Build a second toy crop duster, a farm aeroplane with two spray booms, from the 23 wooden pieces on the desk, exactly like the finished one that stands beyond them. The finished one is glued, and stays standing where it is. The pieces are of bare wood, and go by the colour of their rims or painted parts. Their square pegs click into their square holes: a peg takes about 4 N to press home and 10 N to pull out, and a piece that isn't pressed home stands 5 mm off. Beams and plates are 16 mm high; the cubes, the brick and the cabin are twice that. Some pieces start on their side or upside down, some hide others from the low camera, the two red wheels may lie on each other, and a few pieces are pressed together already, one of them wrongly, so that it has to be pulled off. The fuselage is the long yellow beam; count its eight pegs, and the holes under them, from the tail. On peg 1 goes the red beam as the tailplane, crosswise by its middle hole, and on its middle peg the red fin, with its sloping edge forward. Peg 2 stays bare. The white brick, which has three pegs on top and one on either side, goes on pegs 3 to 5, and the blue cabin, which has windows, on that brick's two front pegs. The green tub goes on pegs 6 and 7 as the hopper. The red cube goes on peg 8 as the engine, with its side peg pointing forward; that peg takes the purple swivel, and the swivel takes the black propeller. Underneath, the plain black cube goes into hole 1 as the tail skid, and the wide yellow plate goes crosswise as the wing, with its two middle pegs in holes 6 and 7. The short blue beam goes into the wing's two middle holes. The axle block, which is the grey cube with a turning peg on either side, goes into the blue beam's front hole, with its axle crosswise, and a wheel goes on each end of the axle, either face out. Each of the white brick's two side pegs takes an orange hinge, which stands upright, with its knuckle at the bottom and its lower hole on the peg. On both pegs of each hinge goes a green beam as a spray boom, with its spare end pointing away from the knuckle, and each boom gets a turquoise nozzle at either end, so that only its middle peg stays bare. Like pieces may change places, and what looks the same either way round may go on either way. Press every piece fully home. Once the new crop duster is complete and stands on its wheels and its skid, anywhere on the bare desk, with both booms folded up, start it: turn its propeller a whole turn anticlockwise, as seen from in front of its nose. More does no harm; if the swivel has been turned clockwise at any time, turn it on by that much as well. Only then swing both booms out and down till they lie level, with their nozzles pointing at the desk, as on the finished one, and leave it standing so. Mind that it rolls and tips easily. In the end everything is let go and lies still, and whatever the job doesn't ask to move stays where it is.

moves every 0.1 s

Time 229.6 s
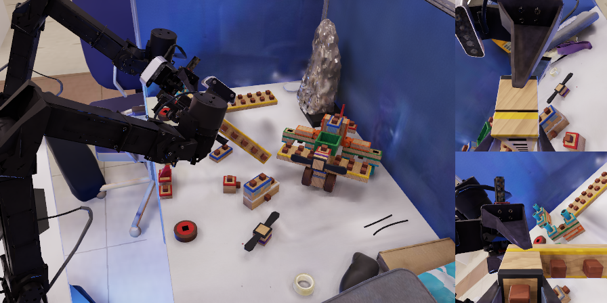C539 R480632453491519598576565495031 L481635459551508415436570468031

R506496497501503498490 L505509513501495504490
R506496498501503498490 L505510514501495504490
R506495498501503498490 L505510514501495504490
R506496498501503498490 L505510514501495504490
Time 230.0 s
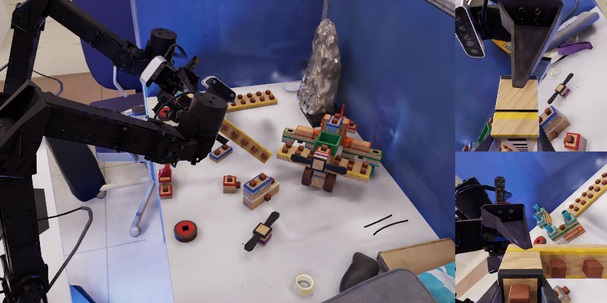C539 R480632453491519598576565495031 L481635458552508415437571468031

R505497498500503499490 L505511514501495504490
R505497498 L505511514501495505490
R505498498 L505511514501495505490
R505498498 L505512514501495505490
R505498498 L504512514501495505490
R505498498 L504512514501495505490
R505498498 L505512514501495505490
R505498498 L505512514501495505490
R505498498 L504512514501495505490
R505498498 L505512514501495505490
R506498498 L505513515501495505490
R506498497 L505513516501494505490
R506497497500503499490 L506513517501494506490
R507497497501503499490 L506514517501494506490
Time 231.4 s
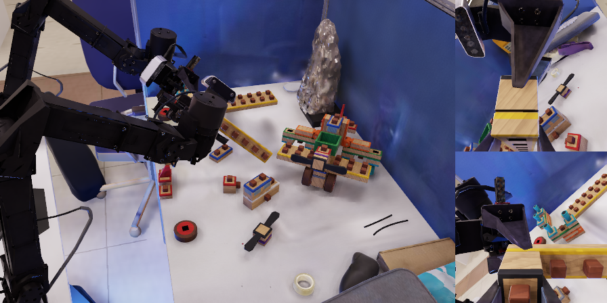C539 R481631453491518598576564495031 L481634458551507415437571468031

R507497497501503498490 L506514518501493506490
R508496497501503498490 L507515519501493506490
R507497497501503498490 L507515519501493506490
R507497497500503498490 L507515519501493506490
R507497497500503498490 L507515519501493506490
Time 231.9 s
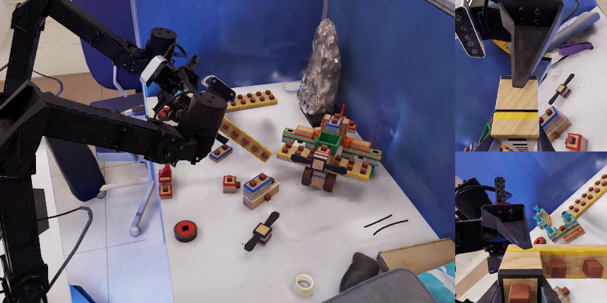C539 R481631453491518598577564495031 L481634458551507415437571468031

R507497497500503499490 L507515519501493506490
R507497497500503499490 L506515519501493506490
R507497497500503499490 L506515519501493506490
R508497497500503499490 L507515519501493506490
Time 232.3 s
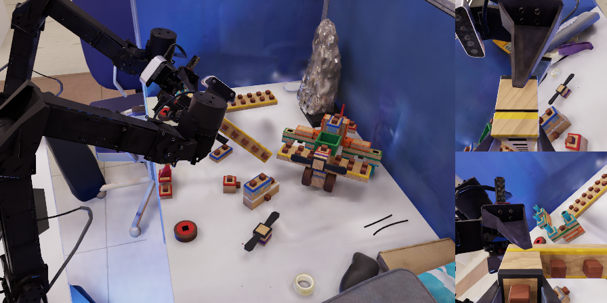C539 R480631453491518598576564495031 L481634458551507415437571468031

R508496497501503499490 L507515519501493506490
R508496497501503498490 L507515519501493506490
R508496497501503498490 L507514519501493506490
R507497497501503498490 L507515519501493506490
R507497497501503498490 L507515519501493506490
R508496497501503498490 L507515519501493506490
R500500500500500500490 L500500500500500500490
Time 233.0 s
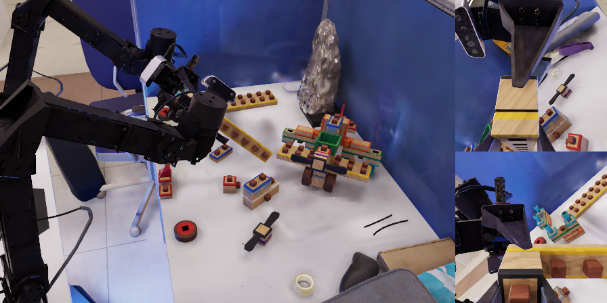C539 R481631452491518598577564495031 L481634458552507415438571468031

hold
L500502502
L500503504
L500503504
R495500505501500501490 L495503507502499503490
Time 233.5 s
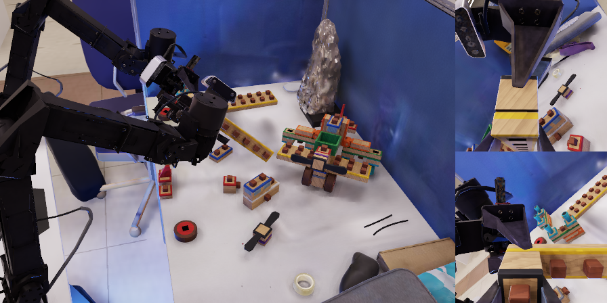C539 R481631452491518598577564496031 L481634458552507415438572468031

R489500508503499502490 L489502511503497504490
R479499512506498504490 L478501516506496506490
R473498514508497506490 L472500519508495507490
R470498517509497507490 L467500521509495508490
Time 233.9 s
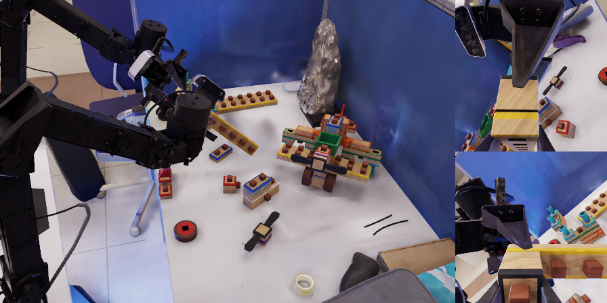C539 R473630457486509599574568504031 L473633463555516418436571471031

R469499517509497507490 L466500522510494508490
R477501513507498506490 L475502518508495507490
R478502514507498506490 L475504518508495508490
R476503515506497507490 L474504519508495508490
